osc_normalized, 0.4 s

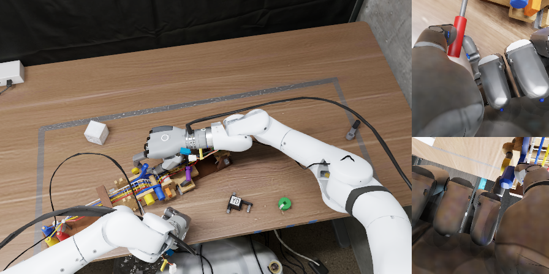R 501 169 122, -2 51 -86, -50 -75 -43, 15, tips -58 -151 230, -56 -173 230, -30 -145 134, -9 -147 131, 10 -153 122. L 351 178 65, 64 54 -55, 16 -80 -58, 10, tips -56 159 220, -57 178 222, -30 153 127, -9 155 123, 10 161 115. Camera 47 80 1131, 46 -9 -88, -19 -98 0

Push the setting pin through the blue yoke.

[0.000, 0.000, 0.000, 0.000, 0.000, 0.000, 1.00, 0.000, 0.000, 0.000, 0.000, 0.000, 0.000, 0.000, 0.000, 0.000, 0.000, 0.000, 0.000, 0.000, 0.000, 0.000, 0.064, 0.023, 0.002, 0.000, 0.000, 0.000, 1.00, 0.000, 0.000, 0.000, 0.000, 0.000, 0.000, 0.000, 0.000, 0.000, 0.000, 0.000, 0.000, 0.000, 0.000, 0.000]
